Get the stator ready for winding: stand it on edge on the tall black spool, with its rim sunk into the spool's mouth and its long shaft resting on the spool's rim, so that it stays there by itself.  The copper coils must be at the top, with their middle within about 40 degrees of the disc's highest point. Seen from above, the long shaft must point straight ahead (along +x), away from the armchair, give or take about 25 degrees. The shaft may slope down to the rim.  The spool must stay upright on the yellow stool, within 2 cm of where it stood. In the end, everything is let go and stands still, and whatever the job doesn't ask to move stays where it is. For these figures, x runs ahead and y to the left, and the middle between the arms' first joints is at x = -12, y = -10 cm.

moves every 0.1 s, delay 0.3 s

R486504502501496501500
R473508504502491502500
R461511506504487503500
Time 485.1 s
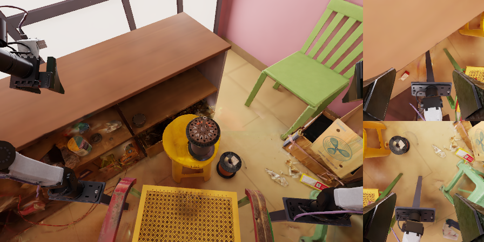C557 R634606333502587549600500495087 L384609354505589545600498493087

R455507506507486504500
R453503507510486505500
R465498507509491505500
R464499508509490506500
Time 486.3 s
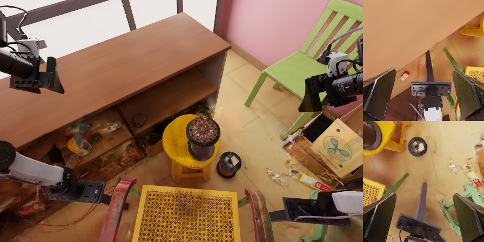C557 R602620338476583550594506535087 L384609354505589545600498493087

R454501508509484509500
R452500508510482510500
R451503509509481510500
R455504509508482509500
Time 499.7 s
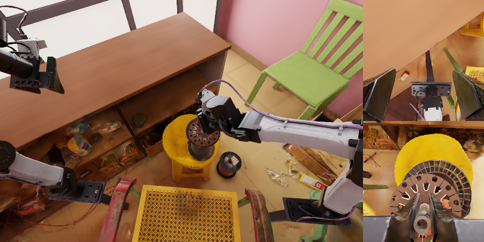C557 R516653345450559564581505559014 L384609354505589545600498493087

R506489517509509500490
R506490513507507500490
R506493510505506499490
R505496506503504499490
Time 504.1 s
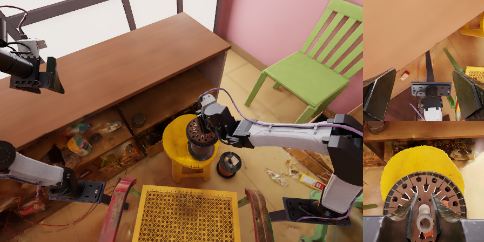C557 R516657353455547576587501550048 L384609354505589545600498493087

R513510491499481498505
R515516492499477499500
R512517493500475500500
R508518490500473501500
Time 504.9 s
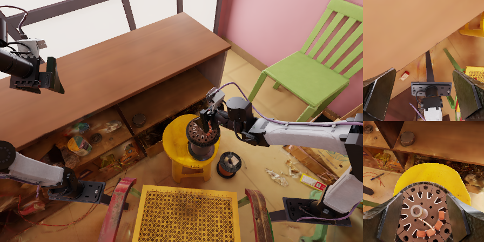C557 R517651352426532559564507576066 L384609354505589545600498493087

R505527484500471503500
R505535483498470502500
R505544483496470500500
R506548483495470499500
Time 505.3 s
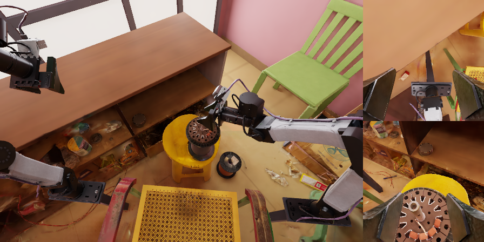C557 R517645351410517541542505591066 L384609354505589545600498493087

R506544483495470500500
R505538485496471502500
R504532487497471503500
R505531487497471503500
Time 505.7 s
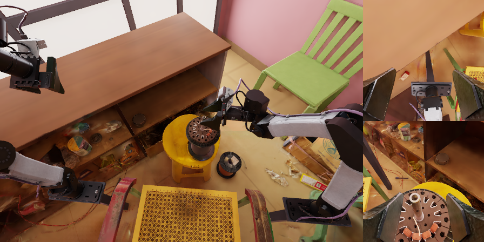C557 R519649349401508513513501599066 L384609354505589545600498493087

R507532487496471503500
R507533489493479499500
R507533491489487496500
R506531493487493494500
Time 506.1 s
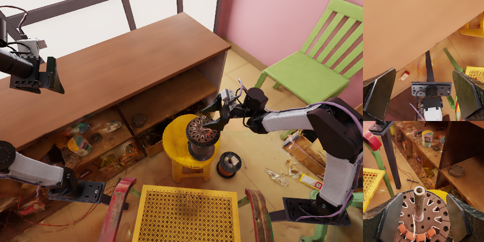C557 R519649347401498486486490599066 L384609354505589545600498493087

R504531497486497493500
R504534500484499491500
R504537502483500490500
R504535502484500491500
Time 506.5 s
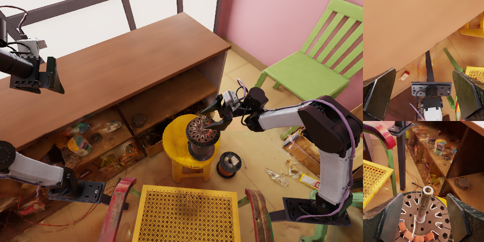C557 R519648345403496478478485597066 L384609354505589545600498493087

R504529501485501491500
R503520499488501493500
R501511498491500495500
R501508498493500496500
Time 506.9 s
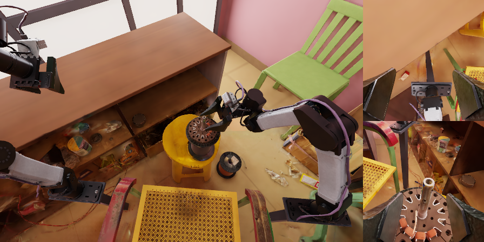C557 R520655345403498477478494597066 L384609354505589545600498493087

R500506499495500497500
R500504499497500498500
hold
hold
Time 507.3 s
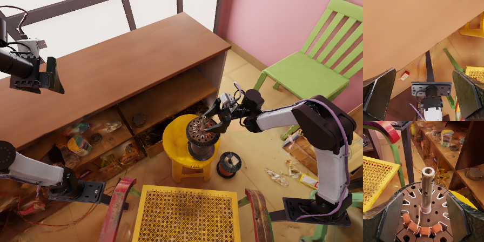C557 R520657345403500477477500597066 L384609354505589545600498493087

hold
hold
hold
hold
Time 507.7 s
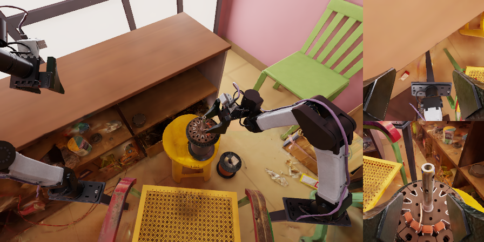C557 R520658345403501477478503597066 L384609354505589545600498493087

hold
R494503500501498501479
R490506499501496501479
R488509498501494500487
R490510495500494500500
R491509492500494500500
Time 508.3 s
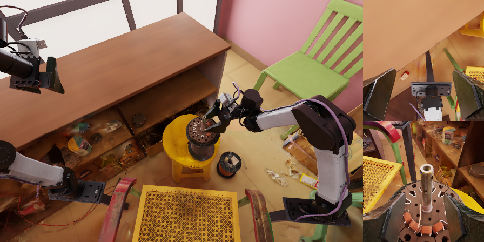C557 R519658347403500477477502597046 L384609354505589545600498493087

R490509490500493500500
R490510489500493500500
R490509490500493500500
R491508490500494500500
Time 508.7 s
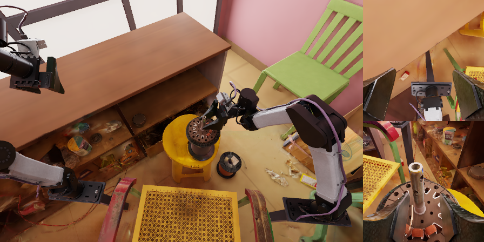C557 R518660347403500474474501597046 L384609354505589545600498493087

R493506491500495500500
R495505491499496499500
R496504491499497499500
R496505491499497499500
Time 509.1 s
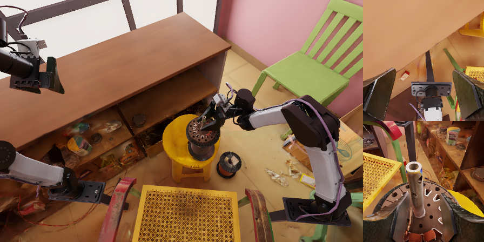C557 R516661347404500471471501596046 L384609354505589545600498493087

R496504491499497500500
R496504492
R497504493
R499502496
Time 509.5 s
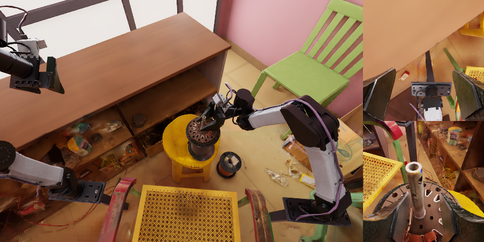C557 R515662346405500470470501595046 L384609354505589545600498493087

hold
R500498500
hold
hold
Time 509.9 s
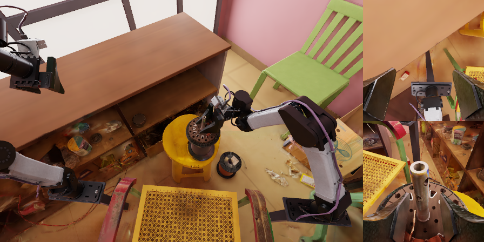C557 R515663345405500468468503595046 L384609354505589545600498493087

hold
hold
hold
R500501500500500499460
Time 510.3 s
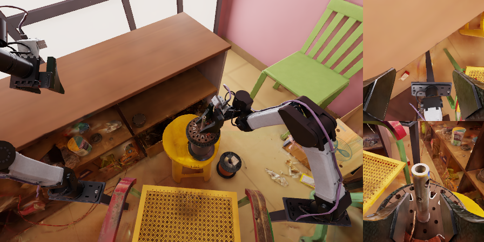C557 R515662345405500468468502595046 L384609354505589545600498493087

R500500500500500499460
R500501500500500499474
R500501501499501499488
R500500502499502499488
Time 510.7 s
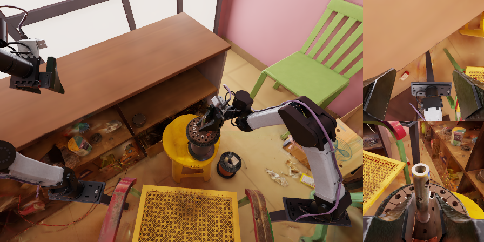C557 R515662344406500467467500594014 L384609354505589545600498493087

R500501501498501499488
R500486501502501501490
R500471501506501504490
R500449501507501505490
R500428501508501505490
R500430500508501505490
R500414501511500507490
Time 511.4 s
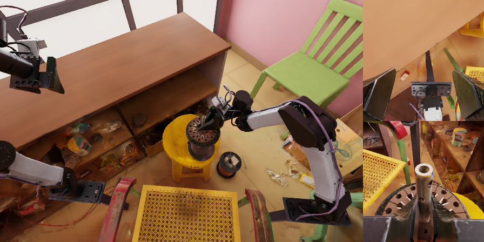C557 R515662344406500467467500594014 L384609354505589545600498493087

R499417502515500511490
R498419503518499513490
R497421504521499514490
R497421504522499515490
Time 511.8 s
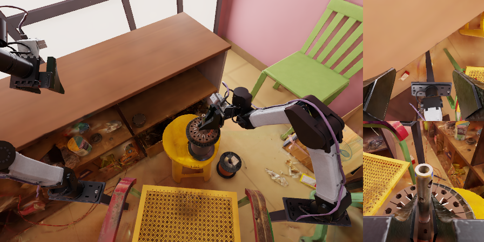C557 R515660344405504469470514594014 L384609354505589545600498493087

R497421504522498515490
R497421504522498516490
R497422503522498515490
R497426503522498515490
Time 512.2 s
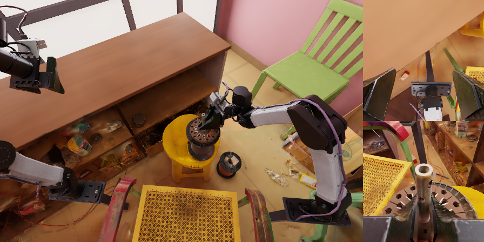C557 R515660344405505469470516594014 L384609354505589545600498493087

R498417503521498514490
R499426501518498512490
R500441500513499509490
R500466501505502503490
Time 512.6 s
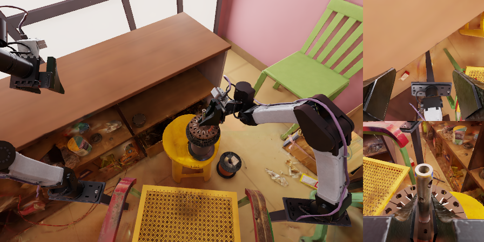C557 R515648345405502469469507595014 L384609354505589545600498493087

R499486503497505498490
R498497506490510494490
R497498509486513492490
R495493512485516492490
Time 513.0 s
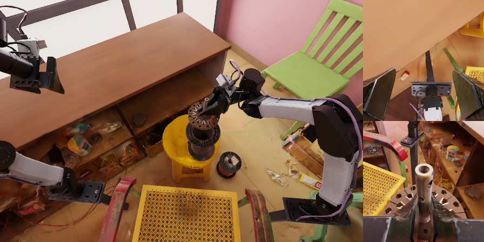C557 R515634344406499467467498594014 L384609354505589545600498493087

R495490512486517491490
R496488512486518491490
R496487511485517491490
R497488511485516491490
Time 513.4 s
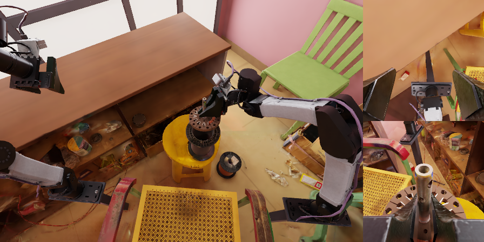C557 R514638346403507479481523595014 L384609354505589545600498493087

R497489511484516491490
R497490510484515491490
R498491508484515491490
R498492506484514491490
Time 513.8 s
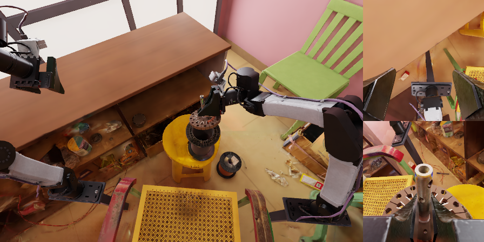C557 R514640349402517492500541591014 L384609354505589545600498493087

R498492505483514492490
R499492504483513492490
R499492504482513493490
R498494503482513493490
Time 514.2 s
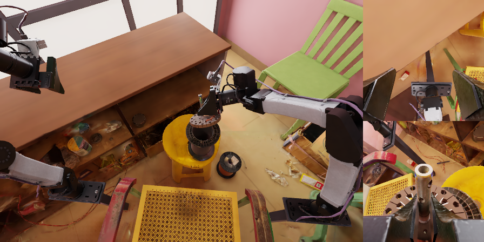C557 R514643351404529502518554582014 L384609354505589545600498493087

R498497503481514493490
R498501502480514493490
R498505501479514493490
R498509501479514493490
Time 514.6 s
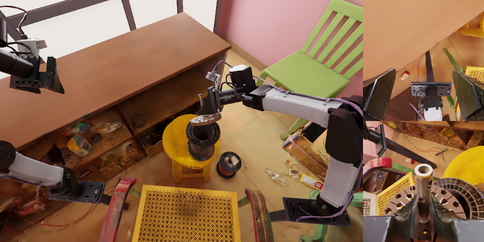C557 R515645353409541510536563568014 L384609354505589545600498493087

R497512501478514493490
R497516501477514492490
R497520500475515492490
R497525500474515491490
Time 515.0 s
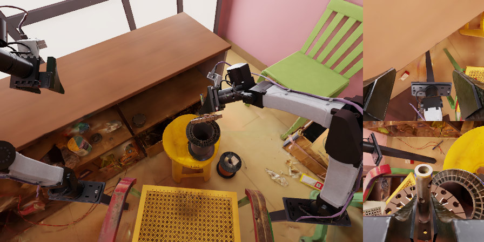C557 R517646354417553517554568549014 L384609354505589545600498493087

R498531498472515490490
R498533496471515490490
R499532495471516490490
R500529493471516490490
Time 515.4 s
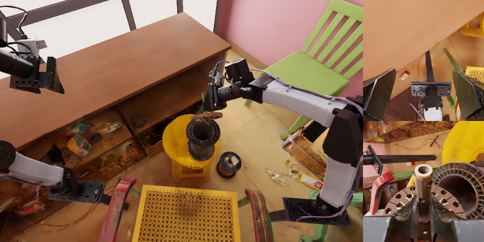C557 R518646356424562520565569531014 L384609354505589545600498493087

R500526492471516490490
R500524491470516490490
R500526489470516490490
R500526487474511492490
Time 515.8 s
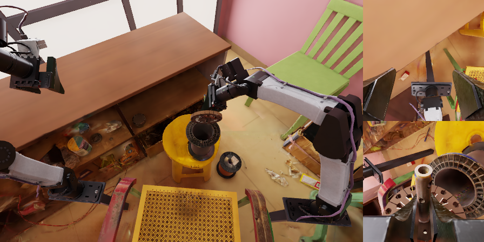C557 R519650357436574518576565505014 L384609354505589545600498493087

R500527485479507495490
R499526484482503497490
R497524486485502498490
R495523487486501499490
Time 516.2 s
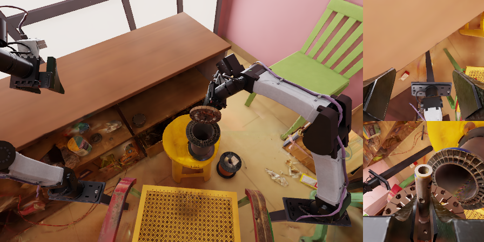C557 R520650358442580516580559489014 L384609354505589545600498493087

R494522489488501500490
R494520489489500501490
R495513489491499502490
R497504490494498502490
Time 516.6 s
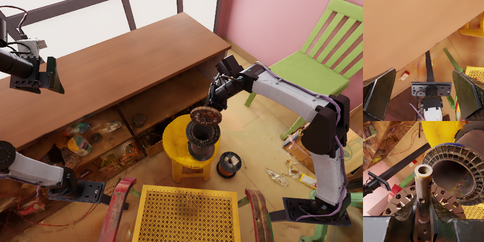C557 R520653357445582513581557484014 L384609354505589545600498493087

R498499492496498502490
R499499493497498502490
R500500495
R501500497
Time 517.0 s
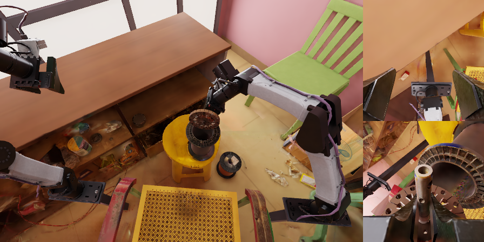C557 R519656355444582508580557480014 L384609354505589545600498493087

R502501498
R503502499
R502502499
R502502499
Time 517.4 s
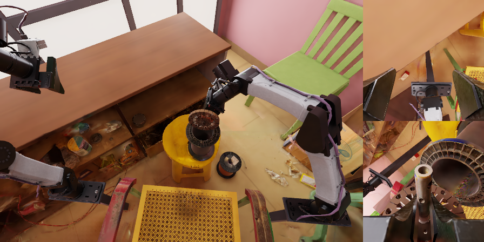C557 R519655354442582507579558480014 L384609354505589545600498493087

R502501500
hold
hold
hold
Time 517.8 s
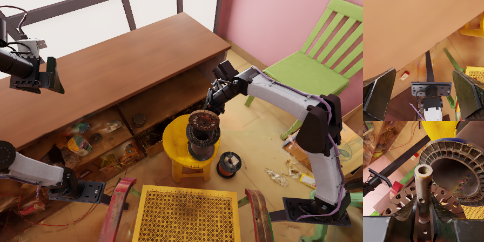C557 R519656354443582506580557480014 L384609354505589545600498493087

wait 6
R501507500494499501490
R502514501487499502490
R501522500481498504490
R501527502477499505490
R504527503476499505490
R504520499477499505490
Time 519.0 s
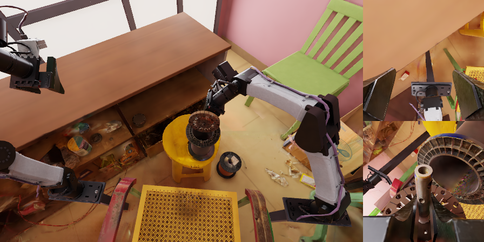C557 R518660353441581496579556475014 L384609354505589545600498493087

R502510495481499505490
R501503490486498504490
R499500488489498504490
R499501489491498504490
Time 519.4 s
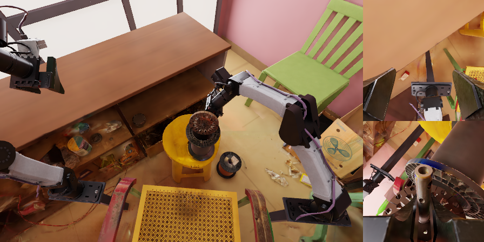C557 R520670356439578486577554466014 L384609354505589545600498493087

R499503490492498503490
R500507491492498502490
R501510491492498502490
R501513491492498501490
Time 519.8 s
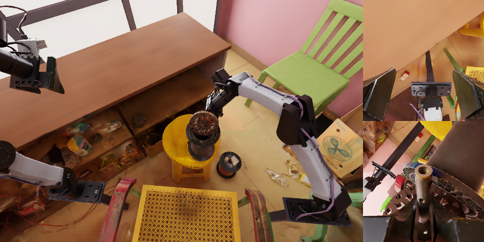C557 R519669356438577484576554465014 L384609354505589545600498493087

R501513491492499501490
R501512491492499501490
R501511491492499501490
R500509491492499502490
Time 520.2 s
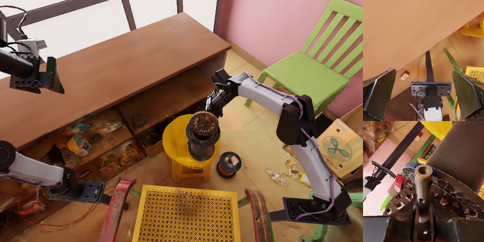C557 R519670355438577483577554465014 L384609354505589545600498493087

R500509491492499502490
R501509492492499501490
R501508493493499501490
R502507494495499500490
